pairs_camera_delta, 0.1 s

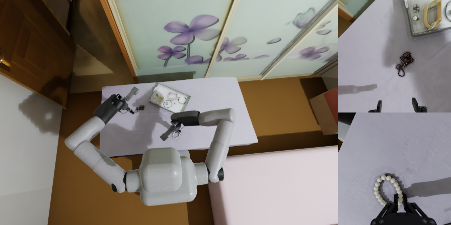R 53 145 1293, 1 33 94, -63 -73 26, 10. L -312 -21 1245, -2 17 98, 81 58 -8, 69. Camera 1285, -1 -32 -95

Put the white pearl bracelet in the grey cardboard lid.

R: position x=+0 y=-9 z=-24 rotation rx=+0.3 ry=-0.2 rz=+0.0 grip=-10 | L: position x=+0 y=+0 z=+0 grip=+1
